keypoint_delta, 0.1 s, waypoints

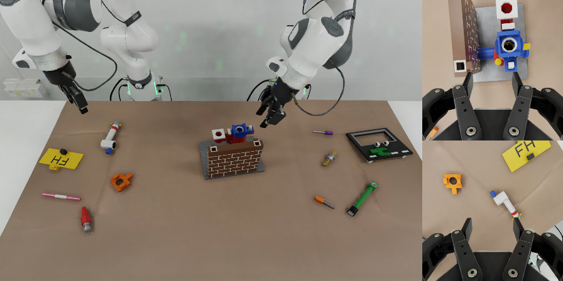R -423 580 577, -1 100 0, -72 -1 70, 66. L 178 640 577, -37 93 -8, -9 5 99, 58. Camera 876, 1 80 60, 100 -1 0

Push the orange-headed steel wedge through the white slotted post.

R500500501500500500500500500 L575525418556512486523511534
